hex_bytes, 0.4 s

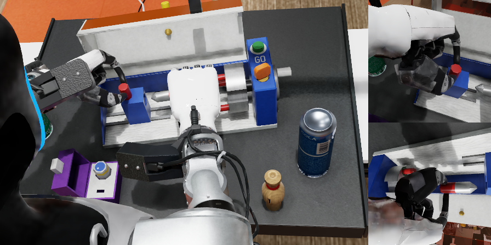R -116 670 534, -21 77 60, -4 -62 78, 18, tips 11 87 182, 0 120 181, -11 83 117, -28 85 117, -46 87 119. L -209 647 537, 58 81 8, 1 9 -100, 17, tips 6 -86 182, -4 -120 178, -16 -83 118, -33 -83 117, -51 -87 118. Camera 740, -13 81 57, 99 16 0

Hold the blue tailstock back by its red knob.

8367F783E8268047E9FFF8008008008008008008008008008008008008008008007E87FF7EF800800800FFF800800800800800800800800800800800800800800800
